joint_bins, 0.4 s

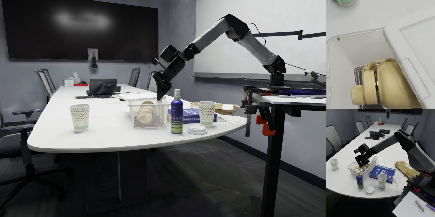R joints 22 144 106 -9 9 9, 558 208 138, 68 11 -73, 17 -99 0, 56. Camera 308 1168 265, 23 -96 -18, -97 -24 0

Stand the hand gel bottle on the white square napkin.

128 128 129 127 128 128 190
